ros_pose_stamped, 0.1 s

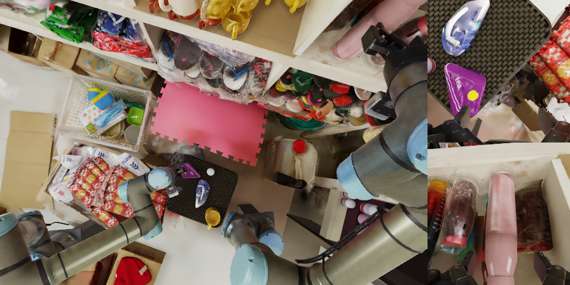R 586 -624 761, 74 -35 -57, 42 91 0, 75. L 306 -74 47, -3 -2 -100, -31 95 -1, 87. Camera 372 -231 1202, 6 -4 -100, -8 -100 4
right_pose: {position: {x: 0.5864, y: -0.6239, z: 0.7614}, orientation: {x: 0.192, y: 0.866, z: -0.102, w: 0.450}}
right_gripper: {position: 0.0749}
left_pose: {position: {x: 0.3059, y: -0.0735, z: 0.0470}, orientation: {x: 0.155, y: -0.988, z: 0.007, w: 0.019}}
left_gripper: {position: 0.0869}

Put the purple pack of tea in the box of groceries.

right_pose: {position: {x: 0.5865, y: -0.6240, z: 0.7613}, orientation: {x: 0.192, y: 0.866, z: -0.102, w: 0.450}}
left_pose: {position: {x: 0.3103, y: -0.1209, z: 0.0369}, orientation: {x: 0.133, y: -0.991, z: 0.005, w: 0.005}}
left_gripper: {position: 0.0874}
